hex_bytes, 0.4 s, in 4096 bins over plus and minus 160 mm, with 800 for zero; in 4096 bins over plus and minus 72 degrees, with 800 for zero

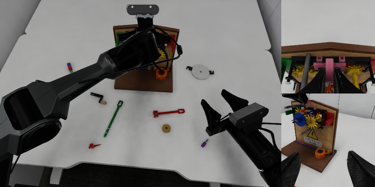R 202 478 259, -41 15 90, 90 -5 42, 59. L 14 453 477, 3 59 80, 100 2 -5, 9. Camera 702, 0 87 50, 100 0 0

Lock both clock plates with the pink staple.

7E57EC7DA80E7EE8236787FD7D38608037FE7F8FFF
